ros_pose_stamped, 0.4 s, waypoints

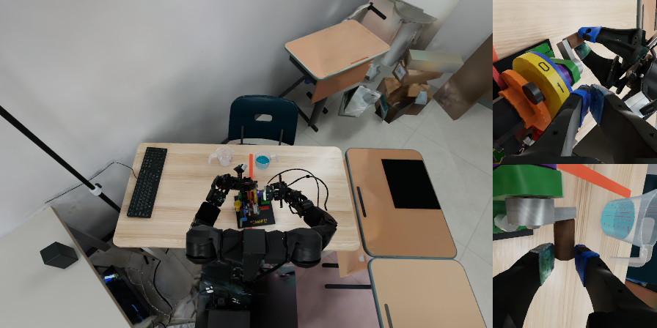R 381 -104 81, 57 44 -69, 74 11 67, 17. L 347 -24 156, 21 -75 -63, -15 -66 73, 0. Camera -172 31 1268, 50 0 -87, 3 -100 2
right_pose: {position: {x: 0.3807, y: -0.1037, z: 0.0806}, orientation: {x: 0.551, y: 0.738, z: 0.377, w: 0.102}}
right_gripper: {position: 0.0165}
left_pose: {position: {x: 0.3469, y: -0.0238, z: 0.1560}, orientation: {x: 0.903, y: -0.027, z: 0.128, w: 0.410}}
left_gripper: {position: 0.0000}

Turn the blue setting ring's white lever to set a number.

right_pose: {position: {x: 0.3806, y: -0.1038, z: 0.0804}, orientation: {x: 0.551, y: 0.737, z: 0.378, w: 0.103}}
right_gripper: {position: 0.0000}
left_pose: {position: {x: 0.3463, y: -0.0241, z: 0.1535}, orientation: {x: 0.906, y: -0.028, z: 0.126, w: 0.403}}
